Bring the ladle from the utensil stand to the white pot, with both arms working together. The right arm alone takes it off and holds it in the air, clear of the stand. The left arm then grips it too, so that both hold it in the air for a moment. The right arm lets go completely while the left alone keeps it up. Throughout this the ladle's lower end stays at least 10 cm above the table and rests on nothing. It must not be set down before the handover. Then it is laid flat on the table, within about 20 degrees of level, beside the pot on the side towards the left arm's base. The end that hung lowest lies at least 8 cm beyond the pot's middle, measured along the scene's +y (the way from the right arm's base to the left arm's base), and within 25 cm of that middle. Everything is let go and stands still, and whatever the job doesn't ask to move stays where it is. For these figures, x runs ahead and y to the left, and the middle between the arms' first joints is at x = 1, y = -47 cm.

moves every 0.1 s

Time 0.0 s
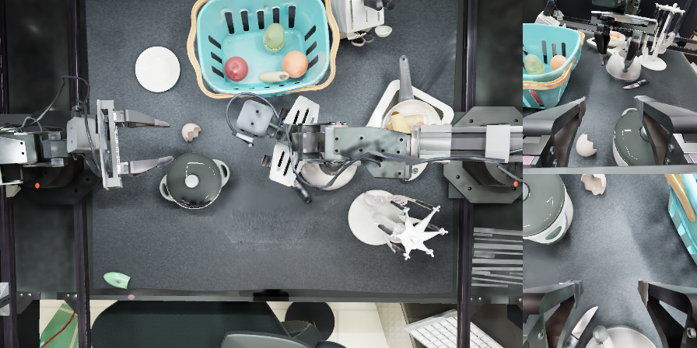C593 R500676258457590505467490406054 L456659259594533507488513598054

R503491498500501500477
R505482496501501500477
R509469494501502501487
R509459489502501502500
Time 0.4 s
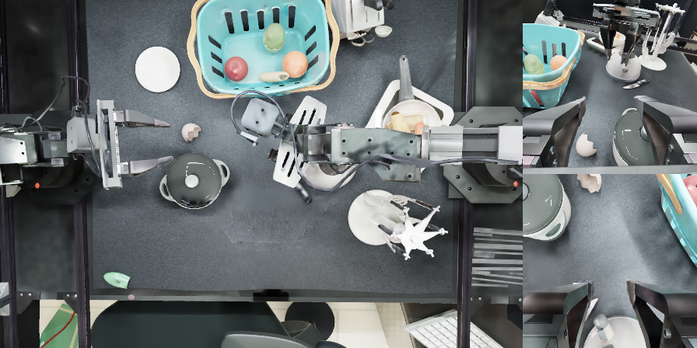C593 R502673258459591507463490408031 L456659259594533507488513598054

R508458488502501503500
R509457487502502503500
R512456485502503504500
R513455484502503504500
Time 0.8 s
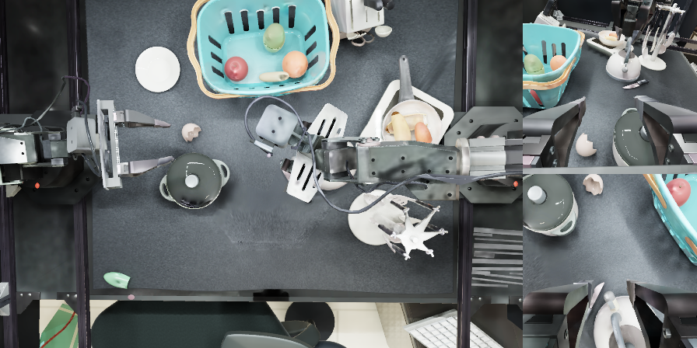C593 R509660254459591510459491409031 L456659259594533507489513598054

R508466488502501503500
R510469487502501503500
R515468485502503503500
R520464480503503503500
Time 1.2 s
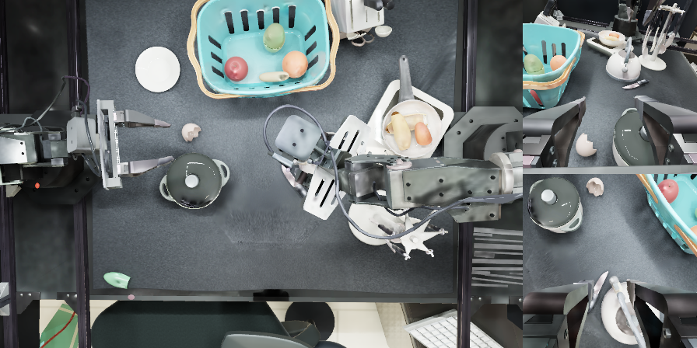C593 R515651249459590513455492411031 L456659259594533507489513598054

R513473485502501503500
R515477485502501502500
R520477483502503502500
R526475477503504502500
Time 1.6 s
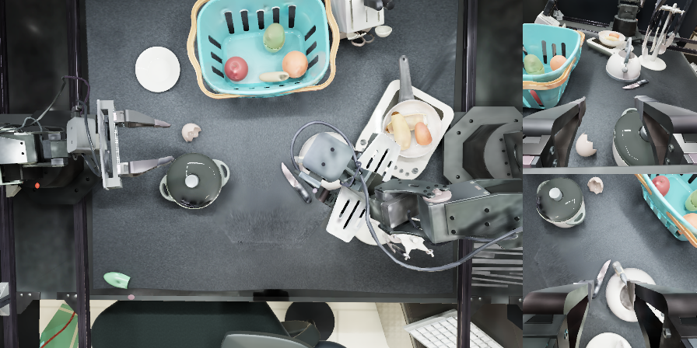C593 R521644244458589516452493413031 L456659259594533507489513598054

R519482482503502502500
R520488483503502501500 L504496501500500500478
R525490482503503501500 L507492501501500500478
R530488477503503501500 L510488502502500500488
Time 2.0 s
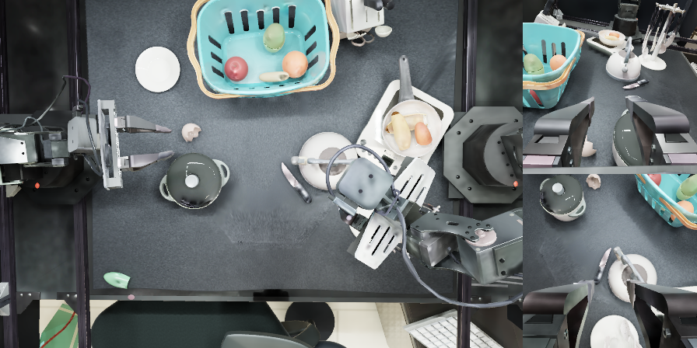C593 R531638237458588520447494416031 L457659259594533507488513598033

R522491483503502501500 L509488502
R522494484503503501500 L514483502
R526495482504504501500 L520476502502500499500
R531494477504503501500 L524471502503500499500
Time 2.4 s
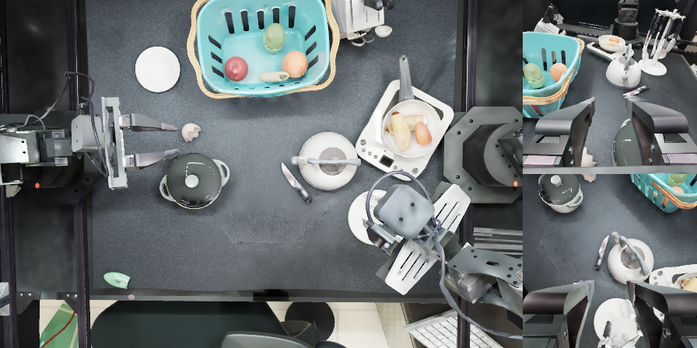C593 R540636230458588524442495419031 L461654259594533507488512599032

R522496483503501500500 L518478501
R522496484503502500500 L520476501502501499500
R526496483504504501500 L524471501502501500500
R531495476504503501500 L527466501503501500500
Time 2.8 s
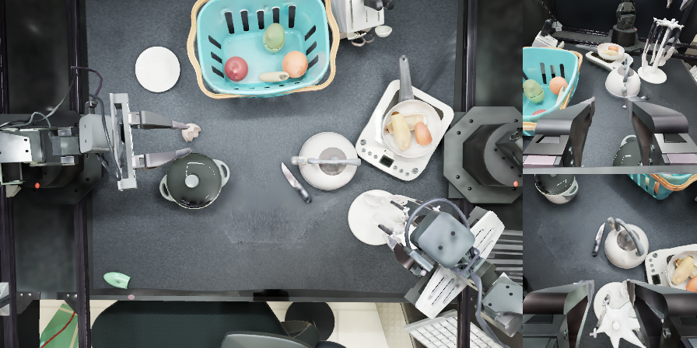C593 R550635223459587528438496421031 L468647260594534507489509599032

R522497482503502501500 L520473501
R521496484503502501500 L521473499503501500500
R524494482503504501500 L525469498504502500500
R530493476504504501500 L529465497503502500500
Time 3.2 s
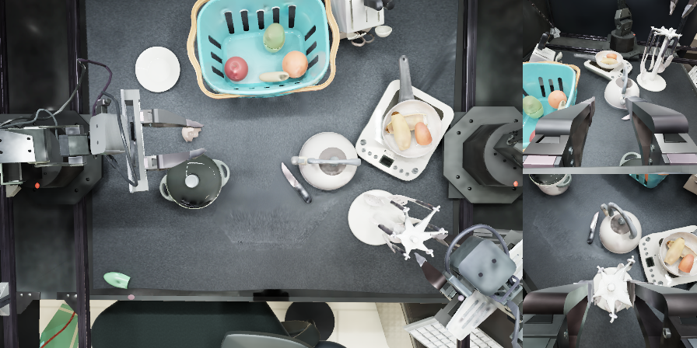C593 R560634217461586532434498425031 L475639259593535506491506599032

R520493480503502502500 L521473498
R520499481503502502500 L522473496502502501500
R523505479502503502500 L526470494503503502500
R528508475502503502500 L530466492503504502500
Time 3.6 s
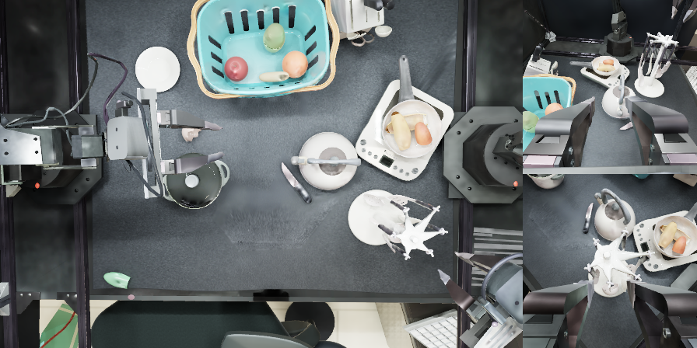C593 R569635211461585535431498427031 L484632258592539505493503600032

R521517481502502501500 L528468491503505502500
R513524489503502500500 L525472491502504502500
R506526495503502500500 L521475491501504501500
R504519497503501500500 L514480493
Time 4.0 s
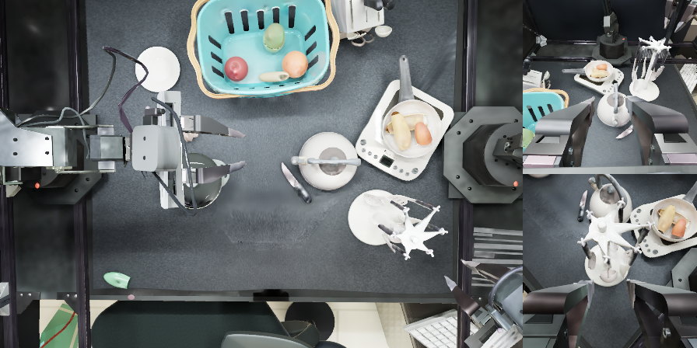C593 R574642207462585537429499430031 L492626255590543501498501600032

R501516498 L511483495500502500500
R500515500 L510483495501502500500
R499514501502500501500 L510483495
R499512501 L509484496501502499500
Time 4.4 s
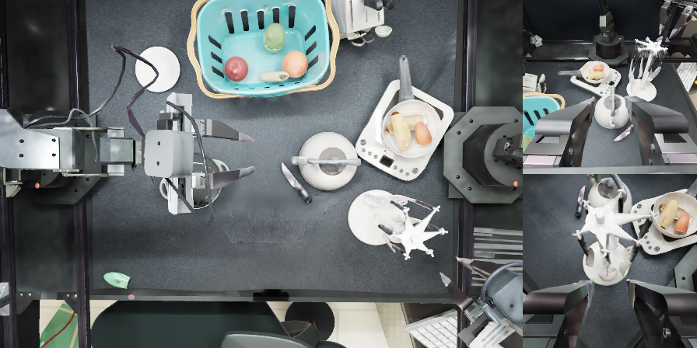C593 R574647207462585538428499430031 L495624253589545499501501600032

R499509500 L507485497
R498508501 L506486498501502499500
R499509501502501500500 L507486496
R499510501 L507486496501502500500
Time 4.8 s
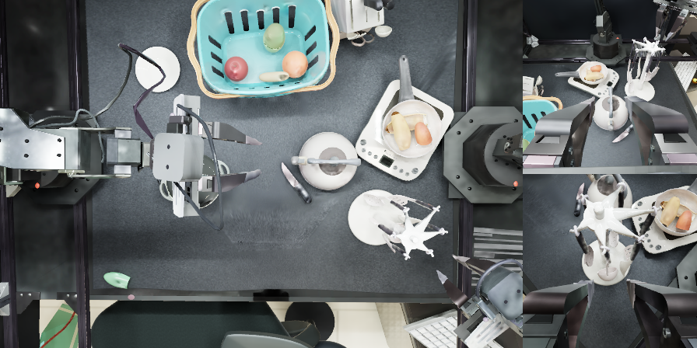C593 R574649207463585538428499431031 L497623252588547498503500600032

R498509502 L506485496
R498505501 L504487498
R498503502 L502488499
R499502502 L501487500
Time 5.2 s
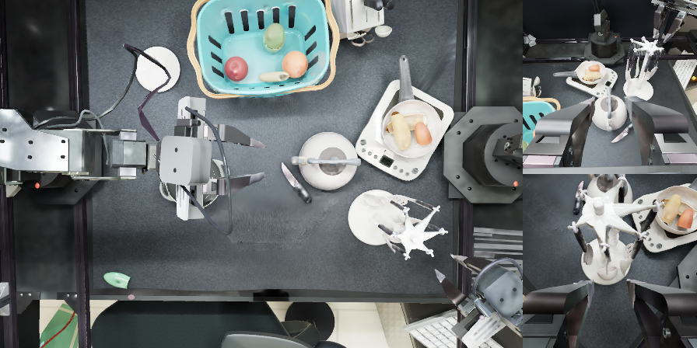C593 R574651207463585538428499431031 L498623251587548497503500600032

R498501502 L501488500
R498501502 L501487499
R498501502 L501488500
R498501501 L500490501
L499493499
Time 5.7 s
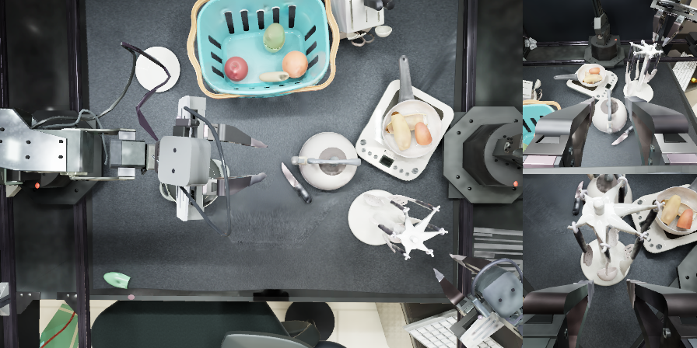C593 R574651207463584539428500431031 L499621251588547497504500600032

L499495501
L499496500
L500498500
hold
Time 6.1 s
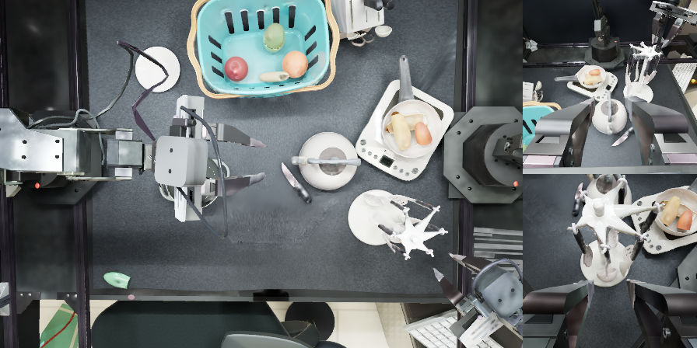C593 R574651207463584540428500431031 L498620251588547497504500600032

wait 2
R496504504
R492508507
R488511510
R489510510
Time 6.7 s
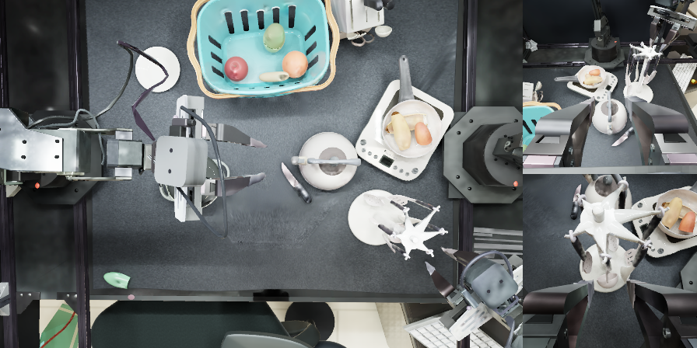C593 R571654209463584540427500432031 L498620251588546497504500600032

R491508508
R493507506
R494506505
R495505505
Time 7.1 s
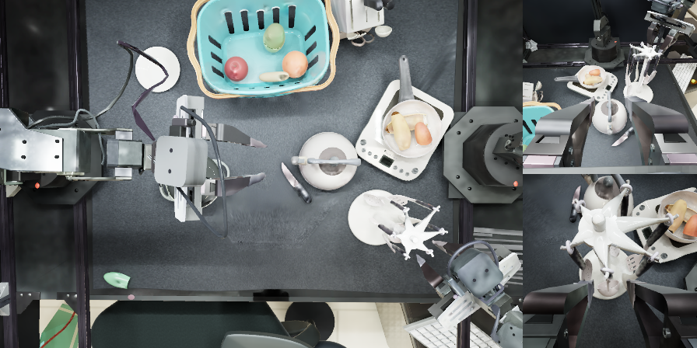C593 R568657212463584540427500432031 L498620251589546497504499600032

R496503504
R496504504
R495505504
R496503504
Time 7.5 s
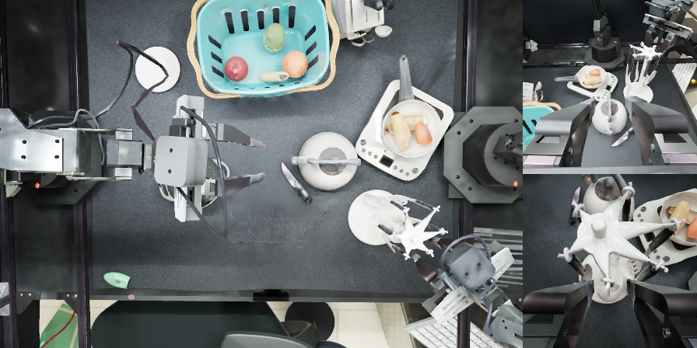C593 R566658213463584540427500432031 L498620251589546497504499600032

R498502502
hold
hold
hold
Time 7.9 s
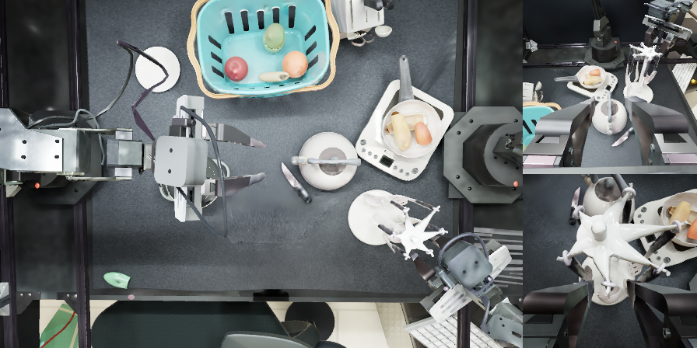C593 R566658213463584540427500432031 L498620251589546497504499600032

R500500500501498500469
R500500500501499500469
R500500500500499500483
R501500499500499500495
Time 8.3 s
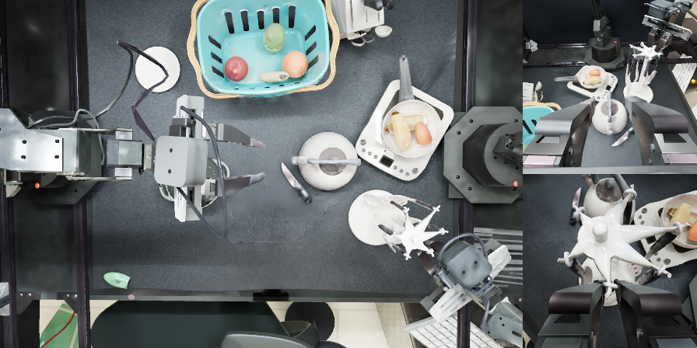C593 R566658213462584540427500431007 L498620251589546497504499600032

R501500500500500500495
R500500500500500500495
R501501498
R502501497
R503502495
R504502493
R505501492
R506499490
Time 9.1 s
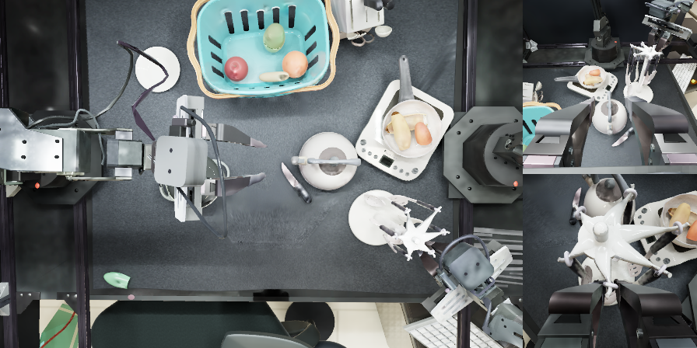C593 R566658213462583540428500431007 L498620251589546497504499600032

R506498490
R506497490
R505496490
R504496489
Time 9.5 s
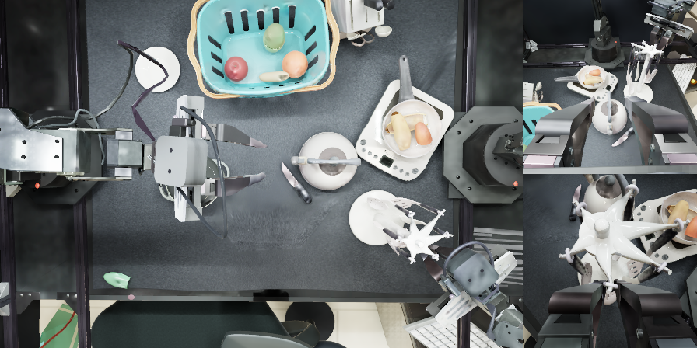C593 R568658211462583541428501431007 L498620251589546497504499600032

R503496491
R502497492
R501498494
R500497494
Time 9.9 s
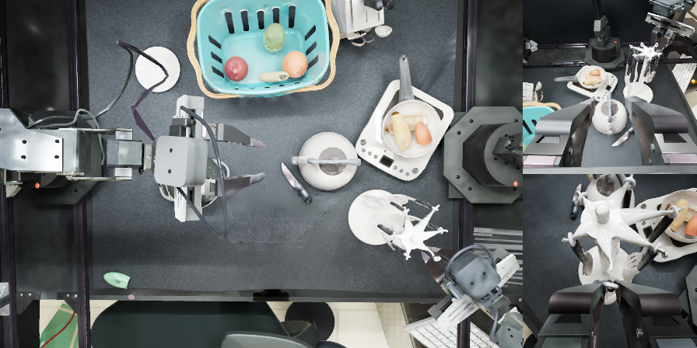C593 R569658211462583541428502431007 L498620251589546497504499600032

R500498494
R500498495
R501499496
R500499498
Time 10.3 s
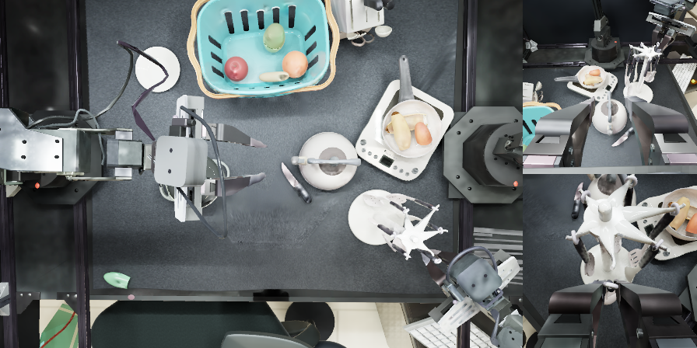C593 R569657209462584540428500431007 L498620251589546497504499600032

hold
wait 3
R503493494
R507486489
R513472480
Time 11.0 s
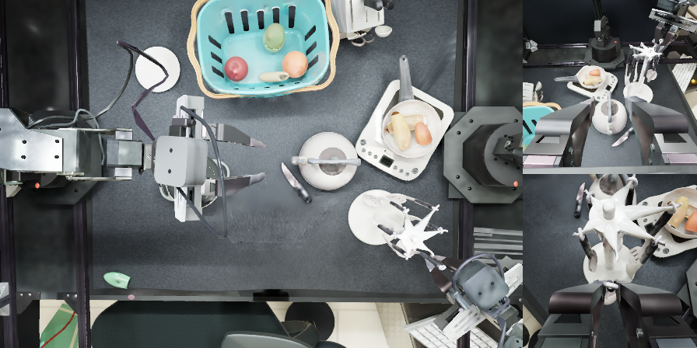C593 R569655208462584540427500431007 L498620251589546497504499600032

R516461475
R512447481
R507439489
R502434495
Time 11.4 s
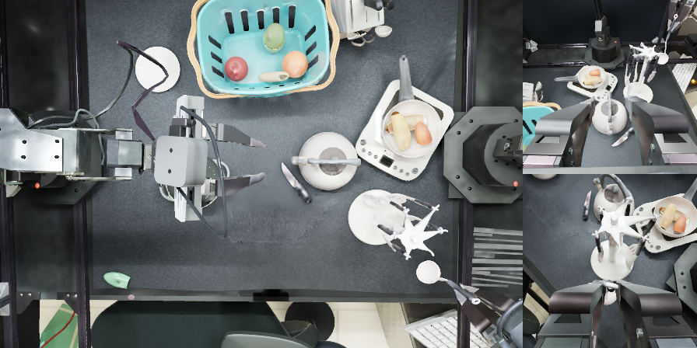C593 R574635200463584540427500431007 L498620251589546497504499600032

R499433498
R496433501
R493434504
R481442515501498502495
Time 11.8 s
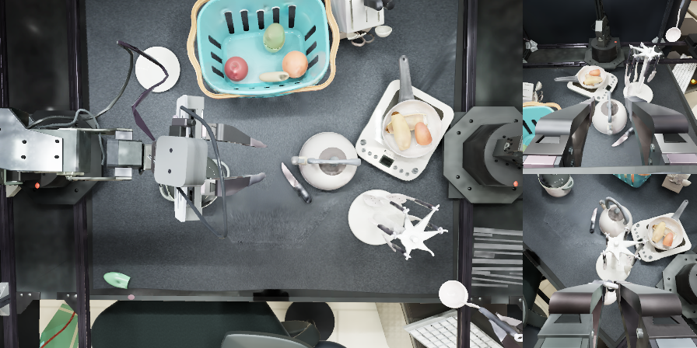C593 R572612200462584539429500429007 L498620251589546497504500600032

R468450526502496504495
R462471530503494507495
R464487531503493508495
R465497530503491508495
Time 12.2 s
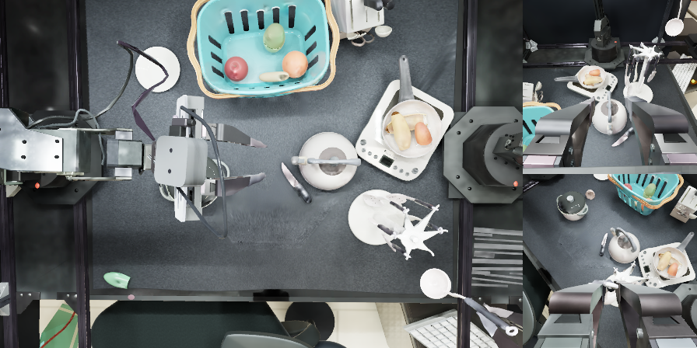C593 R560602208452580537436497423007 L498620251589546497504500600032

R475501522503493506495
R476505522503493506495
R473509524504490507495
R468510529505489508495
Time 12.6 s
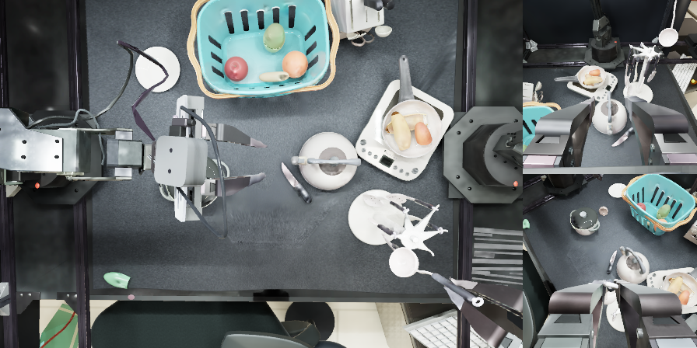C593 R551603216442575533445494417007 L498620251589546497504500600032

R467511530505488509495
R466511529506487509495
R470511526505488509495
R470512526505488509495
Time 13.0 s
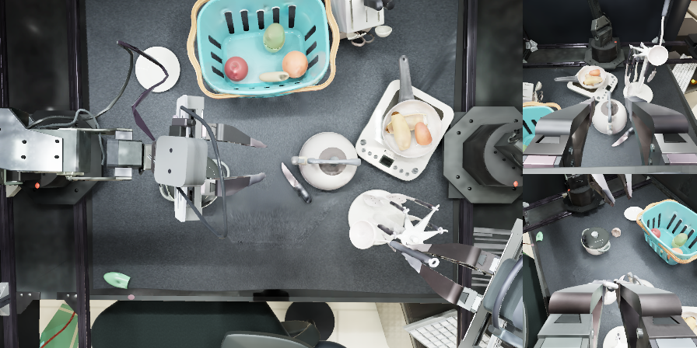C593 R540606225430566526458492409007 L498620251589546497504500600032

R469512526506487509495
R471511525505488508495
R471511524505488508495
R470512524505488508495
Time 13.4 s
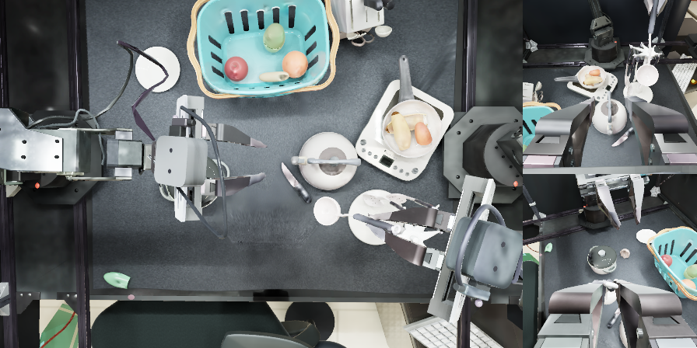C593 R530609232420558519471493404007 L498620251589546497504500600032

R474512521504490507495
R474512522503490507495
R472512523504489507495
R475511522503491506495
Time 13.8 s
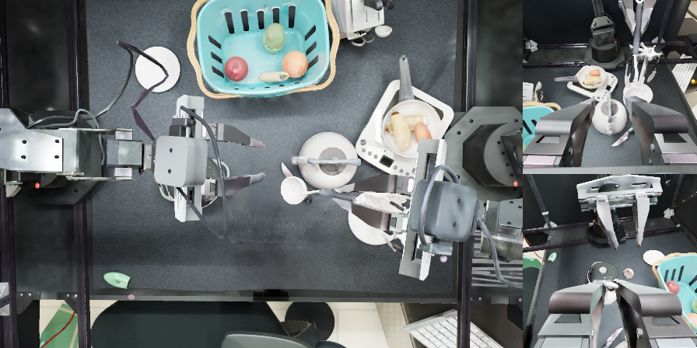C593 R519611241412547510486496401007 L498620251589546497504500600032

R477512521502493505495
R479512515501493504495
R481511515501494503495
R487509511500496502495
